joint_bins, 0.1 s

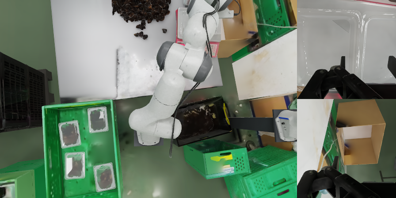R joints 3 -63 9 -161 4 126 7, 346 -446 395, 46 0 -89, 1 100 1, 88. L joints -14 39 -19 -76 12 112 -39, 642 175 198, -2 2 -100, -7 100 2, 70. Camera 37 617 1165, 10 -9 -99, -1 -100 9

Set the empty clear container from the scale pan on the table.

128 128 128 128 128 128 128 255 128 130 128 127 129 131 128 203
